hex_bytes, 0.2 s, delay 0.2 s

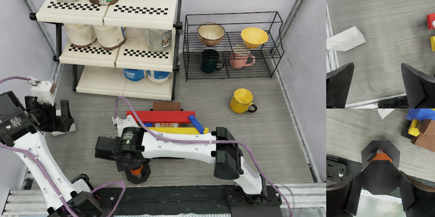R -113 819 293, -12 91 41, 95 -2 31, 58. L -359 697 403, 12 64 76, 99 -1 -15, 80. Camera 953, -1 85 53, 100 1 0

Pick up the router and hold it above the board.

8037FB7FE8088087FFD478187F47F981381381939C
